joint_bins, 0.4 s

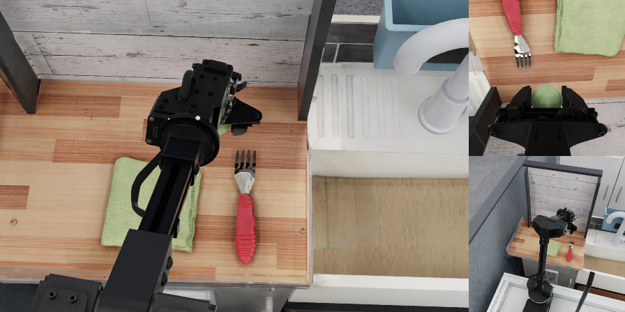R joints -5 15 17 5 42 -9, 361 -22 214, 23 3 -97, -1 100 2, 40. Camera 82 -69 904, 33 3 -94, 9 -100 0

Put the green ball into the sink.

99 127 129 133 137 97 141
